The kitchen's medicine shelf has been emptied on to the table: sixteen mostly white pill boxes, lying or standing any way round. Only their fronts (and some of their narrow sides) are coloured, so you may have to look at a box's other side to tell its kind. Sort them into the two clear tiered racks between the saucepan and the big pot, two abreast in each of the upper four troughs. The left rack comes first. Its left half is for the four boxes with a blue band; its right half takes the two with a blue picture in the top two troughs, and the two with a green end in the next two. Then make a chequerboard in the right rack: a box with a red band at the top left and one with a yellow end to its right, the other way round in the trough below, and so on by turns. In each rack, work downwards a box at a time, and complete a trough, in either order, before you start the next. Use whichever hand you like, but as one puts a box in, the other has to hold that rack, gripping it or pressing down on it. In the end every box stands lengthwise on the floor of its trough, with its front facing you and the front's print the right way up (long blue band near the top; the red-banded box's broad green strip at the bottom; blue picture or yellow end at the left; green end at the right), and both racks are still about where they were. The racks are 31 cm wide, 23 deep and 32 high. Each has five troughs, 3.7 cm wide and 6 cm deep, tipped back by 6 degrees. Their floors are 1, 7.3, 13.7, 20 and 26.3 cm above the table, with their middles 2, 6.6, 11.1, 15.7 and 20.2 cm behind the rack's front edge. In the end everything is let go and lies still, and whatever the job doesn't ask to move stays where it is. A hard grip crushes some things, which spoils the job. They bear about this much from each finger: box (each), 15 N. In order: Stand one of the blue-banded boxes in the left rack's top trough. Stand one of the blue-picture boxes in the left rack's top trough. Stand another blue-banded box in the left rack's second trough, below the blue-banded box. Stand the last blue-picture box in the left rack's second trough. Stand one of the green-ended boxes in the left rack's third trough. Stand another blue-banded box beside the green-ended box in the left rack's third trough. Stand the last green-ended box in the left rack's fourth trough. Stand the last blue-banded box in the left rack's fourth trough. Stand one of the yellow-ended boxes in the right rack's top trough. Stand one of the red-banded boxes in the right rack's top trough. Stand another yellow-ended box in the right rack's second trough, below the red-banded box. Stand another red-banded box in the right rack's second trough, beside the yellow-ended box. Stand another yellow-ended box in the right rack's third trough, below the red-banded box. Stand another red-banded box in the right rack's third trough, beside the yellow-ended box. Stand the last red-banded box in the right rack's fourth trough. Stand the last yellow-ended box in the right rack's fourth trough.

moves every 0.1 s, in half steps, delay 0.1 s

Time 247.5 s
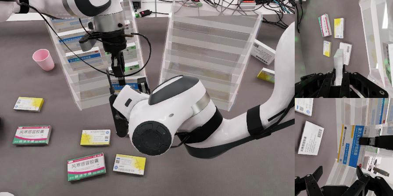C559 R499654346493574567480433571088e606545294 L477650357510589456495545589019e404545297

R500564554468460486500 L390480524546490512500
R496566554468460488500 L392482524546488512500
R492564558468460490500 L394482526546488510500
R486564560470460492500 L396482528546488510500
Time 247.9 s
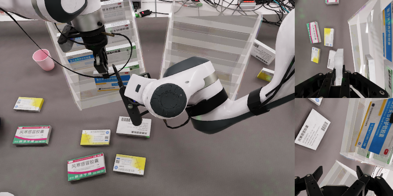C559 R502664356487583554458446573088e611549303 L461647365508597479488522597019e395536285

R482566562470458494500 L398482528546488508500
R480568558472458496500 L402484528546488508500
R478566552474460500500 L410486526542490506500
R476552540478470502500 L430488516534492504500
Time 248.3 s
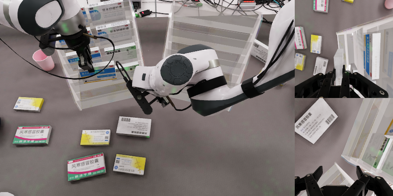C559 R503674365481590540441457568088e614556313 L447646371505600500481501598019e387532277

R476544528480474502500 L444494514530494504500
R476534520484476502500 L452498516526496504500
R476526514486478504500 L458500518524496504500
R478520512486480504500 L462500516522496502500
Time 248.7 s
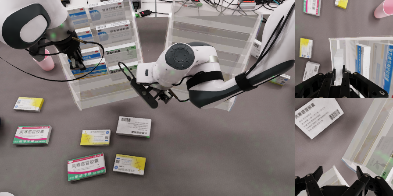C559 R503680368479592532434462564088e616563320 L441647374504599511478491597019e383530273

R482516512488484504500 L466498514520496502500
R482510510490488504500 L474494508516498502500
R482510506490488506500 L480488504512500502500
R482512504490488506500 L486484502510500502500
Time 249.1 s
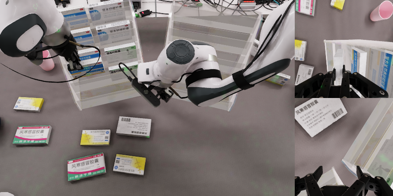C559 R502683369477593528429464561088e617567323 L438649376504598517476484596019e382530273

R484516504490488506500 L488482500508500502500
R486518504490488506500 L488482500508500502500
R484514504490490506500 L488484500508500502500
R484508504492492504500 L490486498506500502500
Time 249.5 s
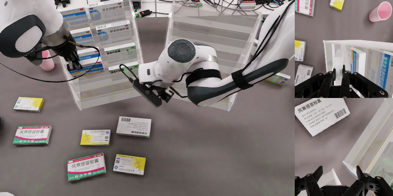C559 R502686369475594525426465558088e618569324 L437648376503598519476482595019e382530272

R484502504492494504500 L494490496
R484498504494496504500 L498496498
R486496504494498504500
R488496504494498504500
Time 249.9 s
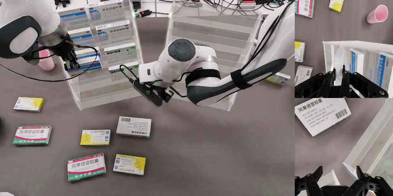C559 R501686369475594523426466558088e618570325 L436647376503598521476481595019e380529270

R488498504496498504500 L502504502
R490500502 L502504502
R494502500 L502504504
R498502498 L502504504
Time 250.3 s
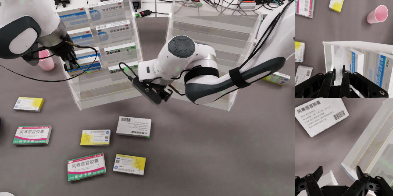C559 R500686370473594521426466558088e618571325 L436647376503598521476481595019e380529270

L504502502
L504504502
L504502502
L504502502
L504502502
L504502502
L504502502
L502502504
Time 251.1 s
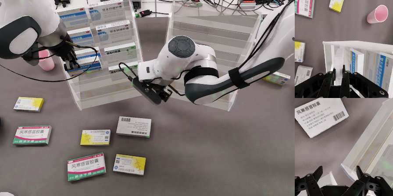C559 R500686370473594521426466558088e618571326 L436647375503598521476481595019e380529270

L502502504
L500502504
L502500504
L502500504
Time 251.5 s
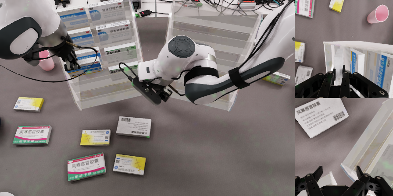C559 R500686370473594521426466558088e618571326 L436647375503598520476481595019e380529270

L502498504
hold
hold
hold
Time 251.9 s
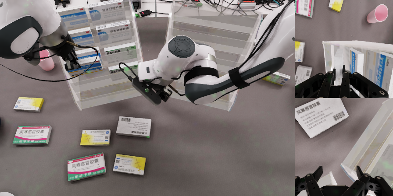C559 R500686370473594521426466558088e618571326 L436647376503598521476481595019e381529270

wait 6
R502508498
R502514498
R502518498
R500520500
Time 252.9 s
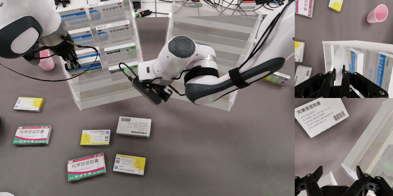C559 R500686370473594521426466558088e618571326 L436647376503598521476481595019e381529270

R498522500
R494522502
R492526500 L500516498500502498500
R490528500 L502530498
